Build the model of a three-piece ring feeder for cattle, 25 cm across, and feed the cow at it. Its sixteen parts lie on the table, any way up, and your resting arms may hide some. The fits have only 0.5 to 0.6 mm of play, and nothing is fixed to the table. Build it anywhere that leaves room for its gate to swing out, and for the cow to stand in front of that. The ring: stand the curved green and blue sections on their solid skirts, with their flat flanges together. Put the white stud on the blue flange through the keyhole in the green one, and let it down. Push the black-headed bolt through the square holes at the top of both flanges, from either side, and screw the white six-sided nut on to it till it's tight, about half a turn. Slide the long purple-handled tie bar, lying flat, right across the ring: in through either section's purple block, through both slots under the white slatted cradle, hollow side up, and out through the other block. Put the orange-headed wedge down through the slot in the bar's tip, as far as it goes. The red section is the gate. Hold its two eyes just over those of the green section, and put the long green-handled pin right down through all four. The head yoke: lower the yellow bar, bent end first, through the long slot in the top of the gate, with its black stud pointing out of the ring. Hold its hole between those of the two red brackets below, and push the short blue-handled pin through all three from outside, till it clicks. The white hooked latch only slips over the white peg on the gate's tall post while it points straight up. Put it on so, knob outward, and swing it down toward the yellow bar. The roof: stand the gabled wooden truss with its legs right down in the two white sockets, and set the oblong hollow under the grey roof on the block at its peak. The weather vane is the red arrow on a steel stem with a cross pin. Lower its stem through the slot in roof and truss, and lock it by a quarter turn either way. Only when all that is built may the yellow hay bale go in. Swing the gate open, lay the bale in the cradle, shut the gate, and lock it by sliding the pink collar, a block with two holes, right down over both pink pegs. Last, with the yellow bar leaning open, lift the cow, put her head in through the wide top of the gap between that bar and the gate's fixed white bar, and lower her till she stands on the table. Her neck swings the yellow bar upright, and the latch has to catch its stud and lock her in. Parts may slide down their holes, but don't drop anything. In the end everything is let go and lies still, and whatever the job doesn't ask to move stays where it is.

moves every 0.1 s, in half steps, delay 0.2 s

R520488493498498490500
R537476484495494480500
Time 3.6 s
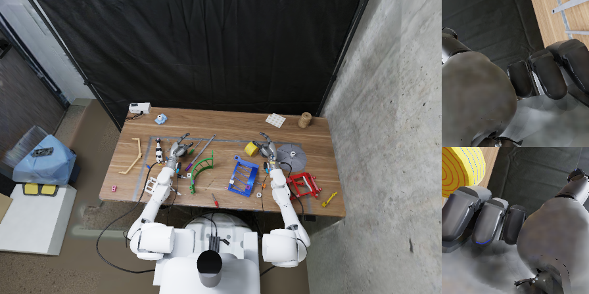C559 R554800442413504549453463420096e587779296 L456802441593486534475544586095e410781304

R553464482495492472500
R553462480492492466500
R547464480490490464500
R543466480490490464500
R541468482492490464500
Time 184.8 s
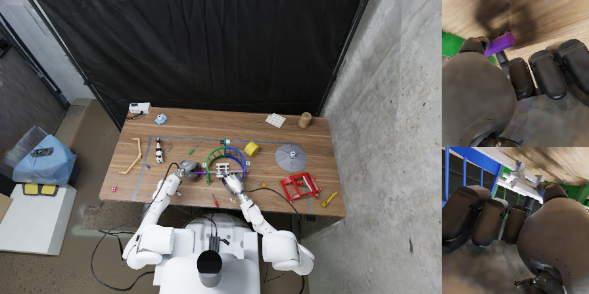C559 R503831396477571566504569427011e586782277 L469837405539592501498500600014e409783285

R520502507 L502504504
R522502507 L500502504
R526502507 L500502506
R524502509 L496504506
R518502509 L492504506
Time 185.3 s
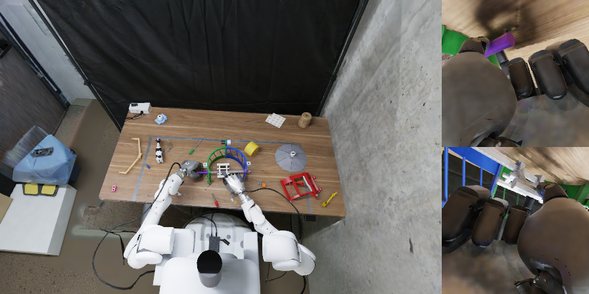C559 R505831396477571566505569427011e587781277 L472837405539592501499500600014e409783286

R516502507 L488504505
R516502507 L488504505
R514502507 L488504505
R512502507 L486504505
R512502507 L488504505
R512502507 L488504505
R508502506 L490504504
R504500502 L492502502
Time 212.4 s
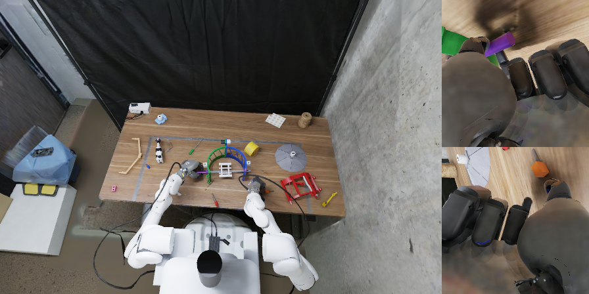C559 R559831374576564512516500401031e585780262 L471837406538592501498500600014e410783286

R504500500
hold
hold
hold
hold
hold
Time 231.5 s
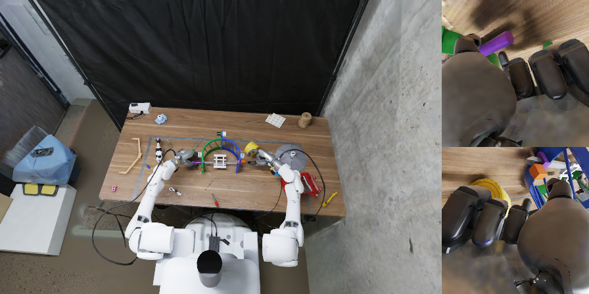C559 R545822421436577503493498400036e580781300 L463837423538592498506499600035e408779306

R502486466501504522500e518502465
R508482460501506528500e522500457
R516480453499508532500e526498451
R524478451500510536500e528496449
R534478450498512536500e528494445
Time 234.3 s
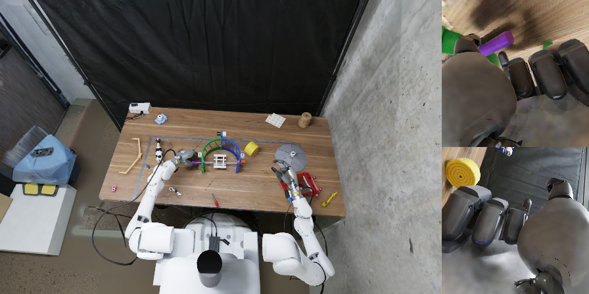C559 R575790394408488537467474409036e601769266 L463837423538592498506499600036e408779306

R529504467480512539500e531458471
R529520467476512539500e529456475
R528536465474514539500e527458481
R524550465472514535500e525460485
R520558463471512531500e521462487
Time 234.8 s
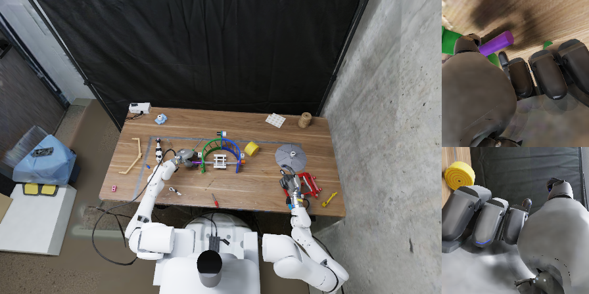C559 R585791387423464553470448420036e608759259 L463837423538592498506499600036e408779306

R518556463473512525500e518466489
R515552467475512521500e514472491
R509542472481508515500e510480496
R501524482488504509500e506488498
R500510492e502496500
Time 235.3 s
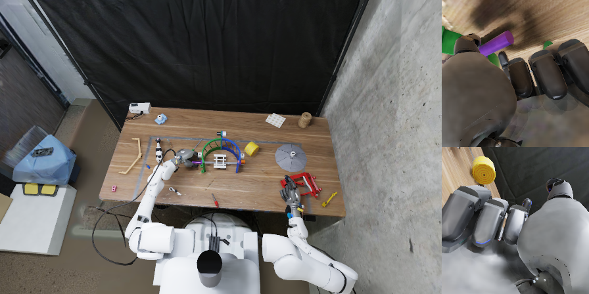C559 R590805379438463569476425438036e613752257 L463837423538592498506499600036e408779306

hold
hold
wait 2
R506496502502502500500e500500500
R520490503502508504500e502496500
R540480506500514510500e506490500
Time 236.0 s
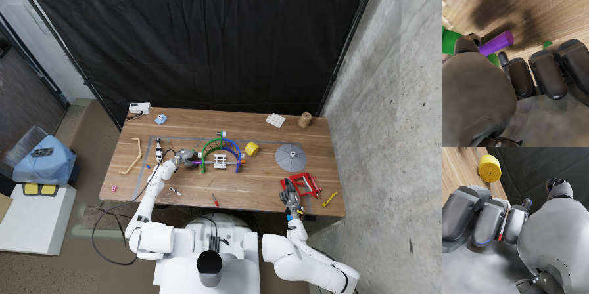C559 R591806378439463570476424440036e614750256 L463837423538592498506499600036e408779306

R554474508499520514500e510482500
R568470505499526516500e512476501
R574474499497530520500e514474503
R576482493493532522500e514470505
R571492487489534525500e514468507
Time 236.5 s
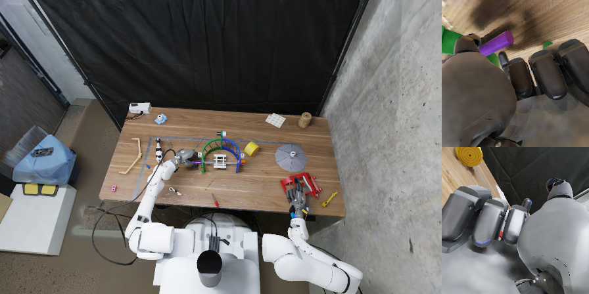C559 R606802379461458582475419447036e615747257 L463837423538592498506499600036e408779306

R563502479487534527500e514468509
R551514470485534527500e515468511
R536524460481532527500e513468513
R520534453477528525500e513466515
R504538450475524523500e511468516
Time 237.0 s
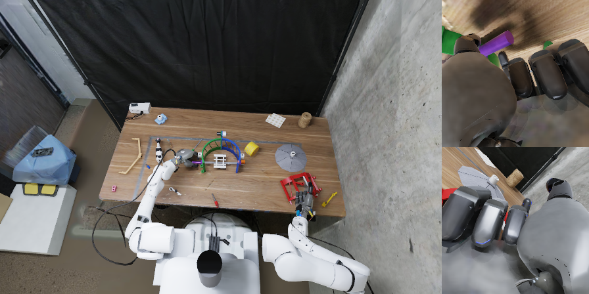C559 R623806371499466594482407467036e619739259 L463837423538592498506499600036e408779306

R491542444473520521500e509472516
R481538445473516519500e509474514
R478534447477512517500e507478514
R478526455481510513500e505484512
R482516465484506509500e502488510
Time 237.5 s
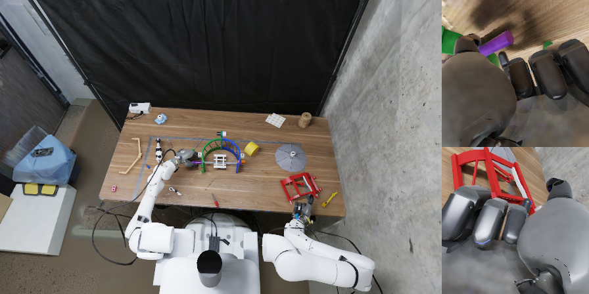C559 R622818356521492597496400493036e621733263 L463837423538592498506499600036e408779306

R487508481492502504500e502492506
R494502494e500498502
hold
R500498504
R500496504
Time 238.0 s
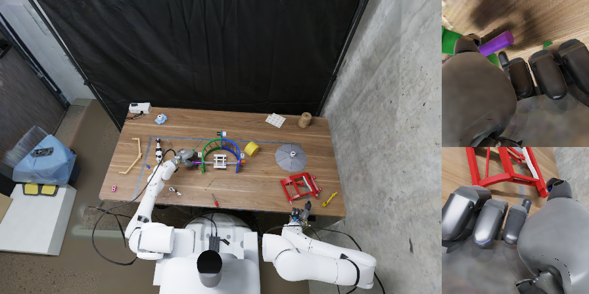C559 R619821350524500597500400500036e622731265 L463837423538592498506499600036e408779306

R500496504
R500498502
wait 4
R504506510
R505510516498502502500
R507510518
R505508516e496518492
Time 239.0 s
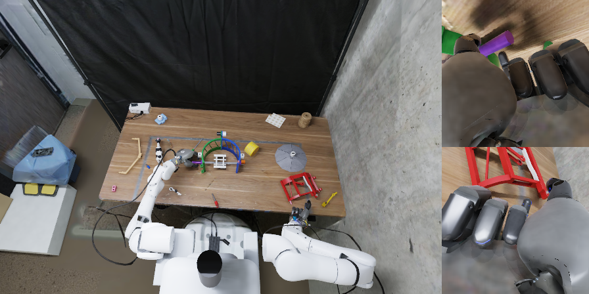C559 R620822352525500597500400500036e621732265 L463837423538592498506499600036e408779306

R505510514e495520486
R504514508
R504512510
R505508512
R502506506e495514488
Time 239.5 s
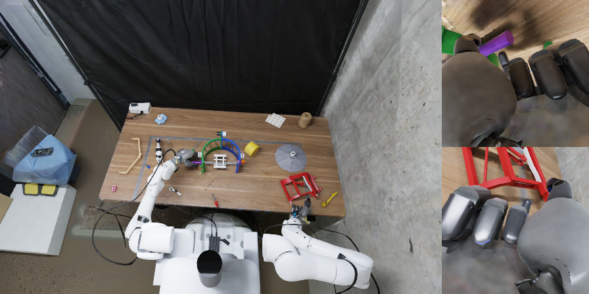C559 R621823356525501597501400500036e621735264 L463837423538592498506499600036e408779306

Re495510486
R502506494
R502504496
hold
hold
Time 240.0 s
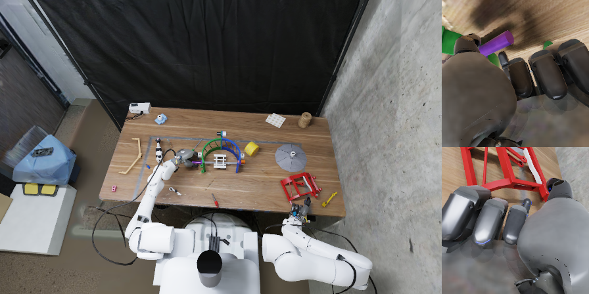C559 R621824357525500597501400500036e620737264 L463837423538592498506499600036e407779306

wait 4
L492478500
L484458501
L474438505
L470436505
L480458505
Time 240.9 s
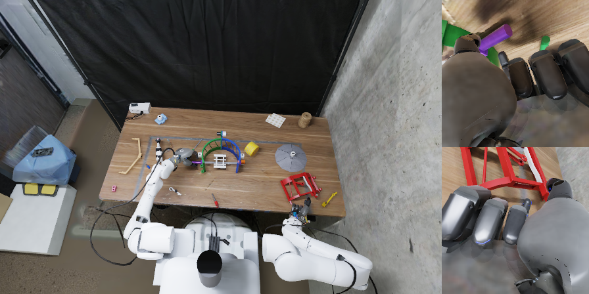C559 R621824357525501597501400501036e620737264 L461831423539592497506500600036e406778305

L492484504
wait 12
L500500502e500500502
L502498508500496498500e502502502
L505496520500490496500e506504504
L509492530502484494500e510506504
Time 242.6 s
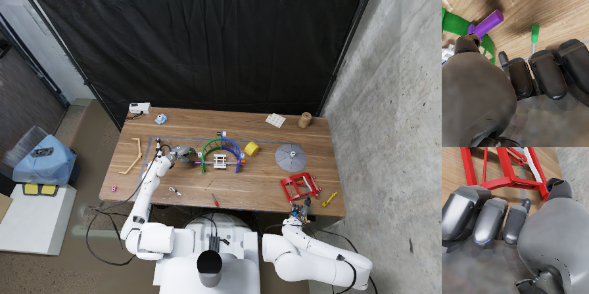C559 R621824357525501597501400501036e620737264 L458826424539592498505500600036e404777305

L512490538504480492500e514508503
L512490540504476492500e518510503
L510490544504472492500e520510505
L508488544504470492500e522510505
L504490542504468492500e526512507
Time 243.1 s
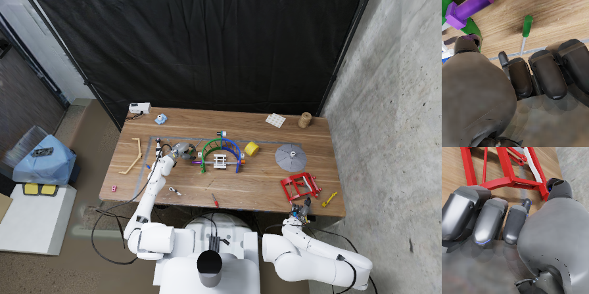C559 R621824357525501597501400501036e620737264 L459825433544590508484499599036e408779305

L500490540504466492500e528512507
L498492534502464492500e528512507
L493492526502464494500e528510507
L491492518502464496500e528510505
L486494511502464496500e530510505
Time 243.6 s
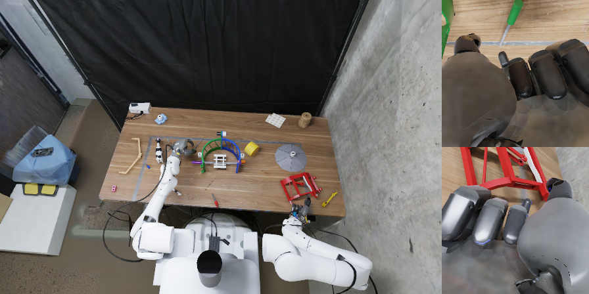C559 R621824357525501597501400501036e620737264 L456824442544587524454499589036e414782306

L486496501500466498500e530510505
L484498493498466500500e528508505
L483496487498468500500e528506505
L485494483500472500500e526506505
L485496479498474502500e524506503
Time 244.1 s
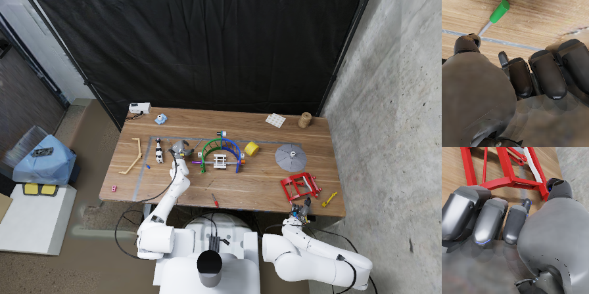C559 R621824357525501597501400501036e620737264 L450824441535587535428501569036e421784307

L487498477496476502500e522504505
L491496478498480502500e518502505
L493494480500486502500e514502501
L495496484500490502500e510502502
L496498490500494502500e508500502
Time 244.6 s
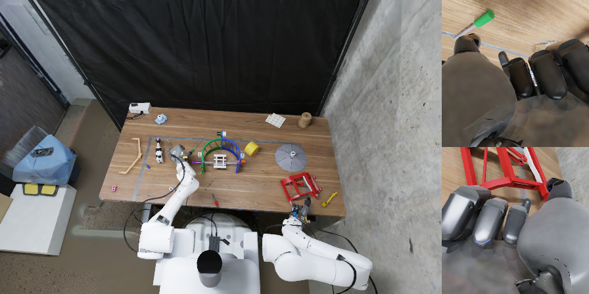C559 R621824357525501597501400501036e620737264 L446824435526588539416501554036e426785308

Le504500504
hold
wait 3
L502508506
L504516510
L506518510
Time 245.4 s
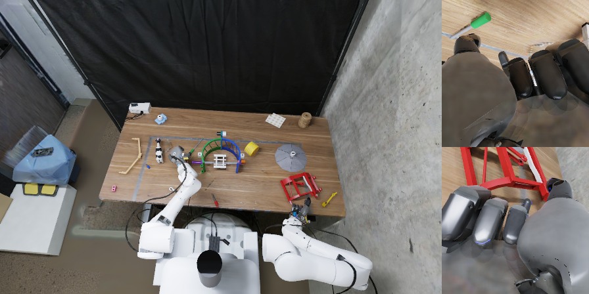C559 R621824357525501597501400501036e620737264 L446824434524588540414500551036e427785308

L500514510
L500512510e524504501
L502512510e526504501
L504518506498498498500
L502516504
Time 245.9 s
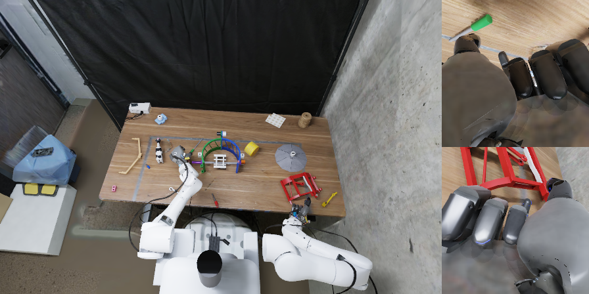C559 R621824357525501597501400501036e620737264 L447827437524588541414499552036e430786308

L500506504
L500500504
hold
hold
hold
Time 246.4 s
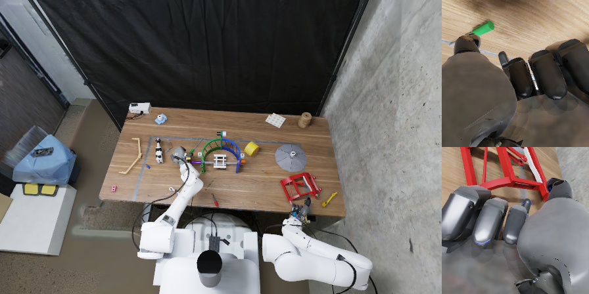C559 R621824357525501597501400501036e620737264 L448830437524589540414500551036e433786308

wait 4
L502516508500502500500
L507530516498506500500
L505538516498506500487
L503530516500504500487
L503524512500502500495
L502518510
L502514508
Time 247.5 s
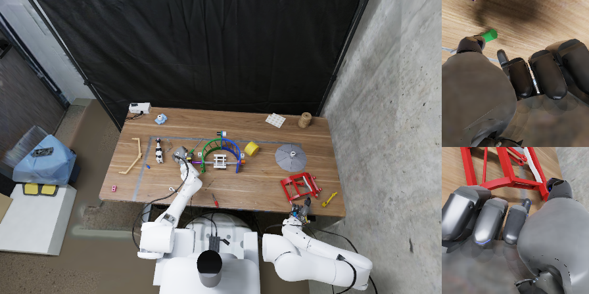C559 R621824357525501597501400501036e620737264 L449837441526589539416501554025e434785310

L504514506
L504512506
L502512506
L502512506
L502512504
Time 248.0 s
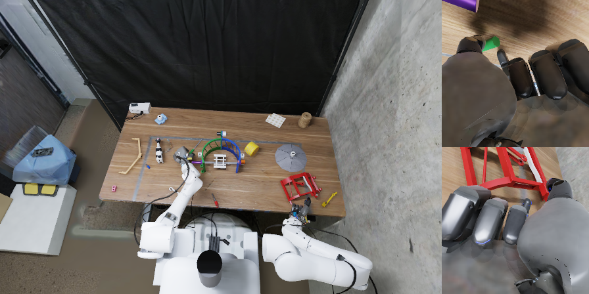C559 R621824357525501597501400501036e620737264 L450840442526589539416500554025e436785311

L502506502500500500476
L500502502500500500476
L500500500500500500491
L500498500500500500491
L500500500500500500491
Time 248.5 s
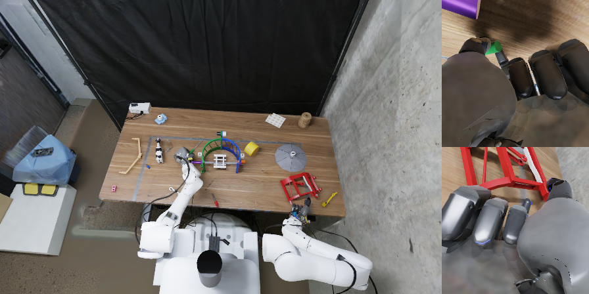C559 R621824357525501597501400501036e620738264 L450842443526589539416500554011e437785312

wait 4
R503512514
R505522530
R508524536500500500489
R508518534500500498489e488536499
R505514524500500498495e485536489
R505518514
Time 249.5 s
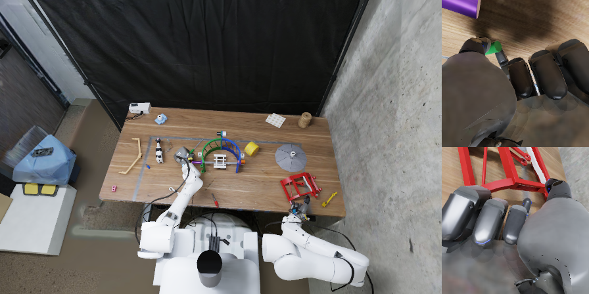C559 R622827363524500597500400501028e619741266 L450841443526589539416500554011e437785312

R505514514
R503506516
R503506514e489520488
R503508512e487524483
R506510508
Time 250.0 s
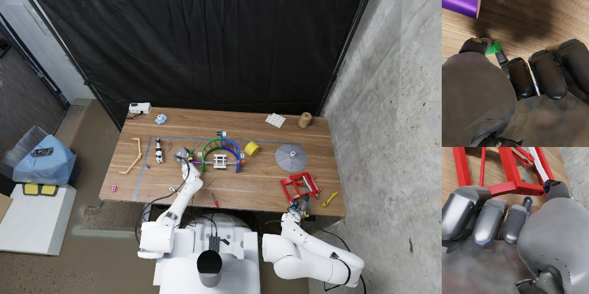C559 R623830366524501597499400501028e617746265 L450841443526589539416500554011e437785312

R504508508
R502502510500500500473
R500502504500500502473
R498504500500500502487e496506492
R498502498500500500487
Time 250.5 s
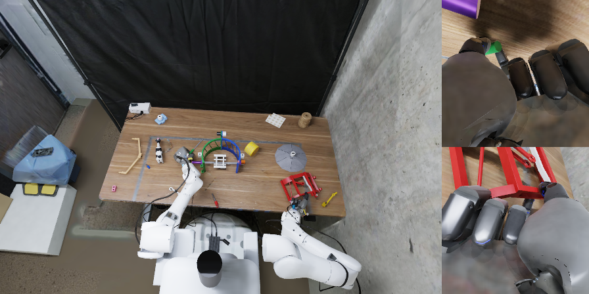C559 R624831368525500597500400500015e616749264 L450841443526589539416500554011e437785312

R500502498500500500487
R500502498
hold
hold
hold
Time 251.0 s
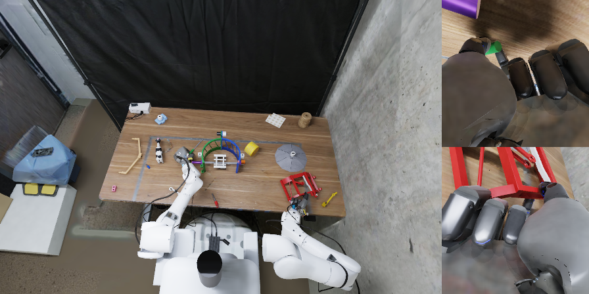C559 R624831368525500597500400500015e616748263 L450841443526589539416500554011e435785312

hold
R502472498 L498468500
R506442498 L496436500
R524422505505496486490 L484408499503510512491
R541416510511494469490e508476492 L474400495503522524491
R542436502504490464490e506482492 L466408496503526530491
R540460496499488468490 L466420496503526530491
R528476499499490478490 L480450497503518520491
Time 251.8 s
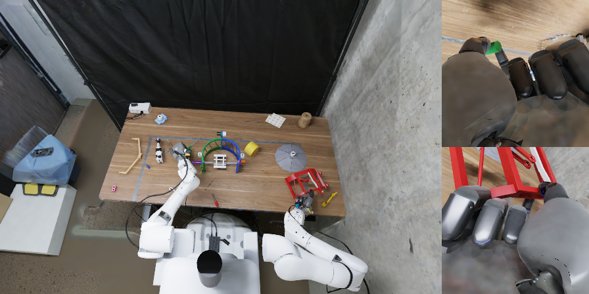C559 R630817367521495598485401498015e619742263 L446823442519591536423491563011e423782313

R534462502503494476490 L480452495503518522491
R546450502505494468490e500494492 L483446489501524526491e438470495
R548436504517500469490e489518472 L479434489501526530491e430462493
R546434498527506479490 L483440487501526530491
R500442506527498485490 L489450486501526528491
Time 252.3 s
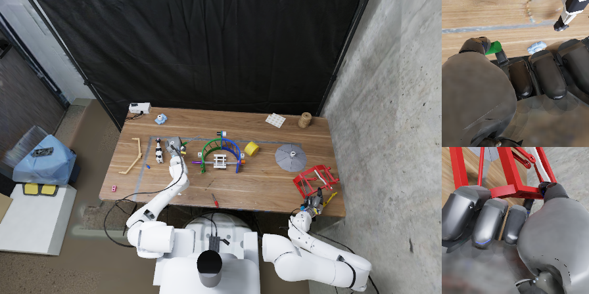C559 R639808367513488598462408494015e619740261 L440809440506594535440475576011e406775313

R457450514524486489490 L493454486501522524491
R443464515518482493490e478528467 L495462486501518520491
R439474513512480489490e478528465 L499462486503518522491
R436484509505480486490 L501460484501520524491
R440490507503482488490 L501466486501518520491
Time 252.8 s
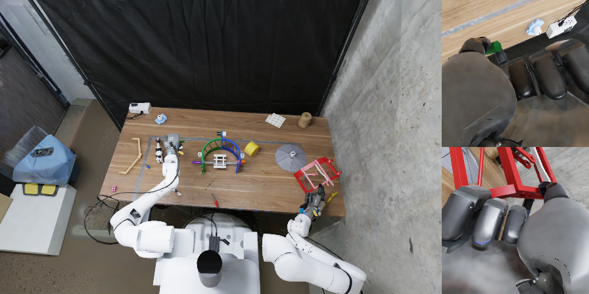C559 R631797369501470595454415474015e615746255 L438798437493593536461464585011e393765312

R436488511503478486490e487514481 L501462486501520522491
R433484515505474480490e485514477 L505458482501524526491
R456490508503482486490 L503464486503518520491
R466492506499482484490 L503462486503518520491
R456488508497476476490e506482492 L509460480501522526491
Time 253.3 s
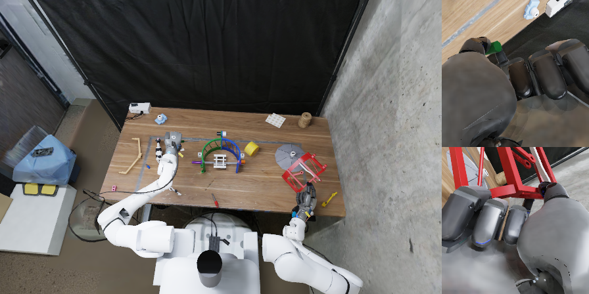C559 R617796371480470593449422464015e613748251 L440790433482590539484458589011e384754311

R438486511499470474490e502490490 L509450478501526530491
R436486511503472476490 L511448477501526530491
R460486508503484484490 L503466486503516518491
R456490510503482484490 L505466486503516518491
R441486513505476478490 L511462479501522526491e483462489
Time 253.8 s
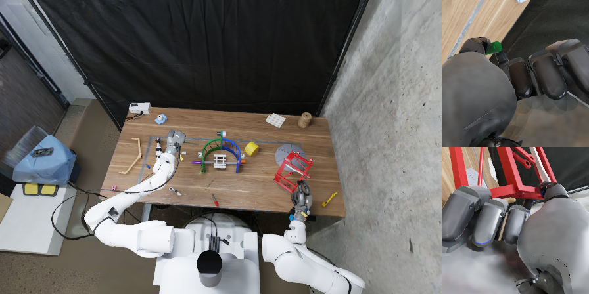C559 R604794372457478587444431454015e614746250 L442780428472585544510457590011e378742309

R427484515507472474490 L513450477503526532491e483454487
R429484515507474472490 L511450475503526530491
R456488510505484484490e498506500 L505472484501516518491
R458488510507484484490e494512498 L507464486503516520491
R445484513511480475490 L513458479501522526491e494464490
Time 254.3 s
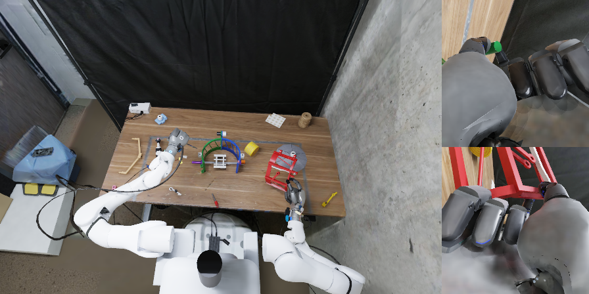C559 R589793375437486576442444441015e615746253 L445772423463578551535461585011e374731307

R447482514509476472490 L517446475503526530491e493460488
R462486512503478472490 L515448473503526530491
R462486512505476470490 L523454469501526532491
R454486510509476470490 L529450471503526532491
R456486510511476469490e502498504 L541456470503528530491
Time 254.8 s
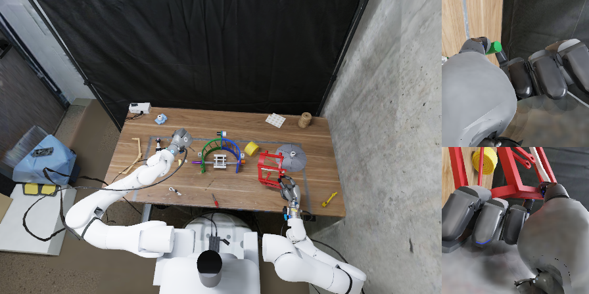C559 R577791376422500562443460428015e616744256 L450762416457568560561473574011e373725306

R460484512509476470490e502496502 L551466470505528528491e514556537
R462484512511478469490 L563492475505526526491e527584555
R458486512513478471490 L571514479503526524491
R458488512513476471490 L571530481501524522491
R458488512515476471490e498512508 L565532487501522520491
